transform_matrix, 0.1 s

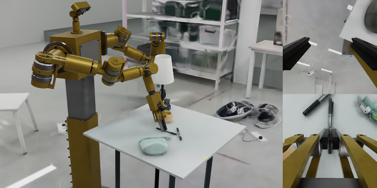R 525 -33 20, 34 -2 -94, -28 -96 -8, 7. L 340 495 104, -4 2 -100, 2 -100 -2, 91. Camera 984 -1677 862, -32 88 -34, 94 34 0
right matrix: 0.897 -0.282 0.341 0.525 -0.292 -0.956 -0.024 -0.033 0.333 -0.078 -0.940 0.020; gripper: 0.007
left matrix: 0.999 0.019 -0.036 0.340 0.020 -1.000 0.022 0.495 -0.036 -0.023 -0.999 0.104; gripper: 0.091

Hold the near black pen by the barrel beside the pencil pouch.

right matrix: 0.896 -0.283 0.341 0.523 -0.292 -0.956 -0.026 -0.033 0.333 -0.077 -0.940 0.031; gripper: 0.000
left matrix: 0.999 0.021 -0.036 0.341 0.022 -1.000 0.022 0.493 -0.036 -0.023 -0.999 0.104
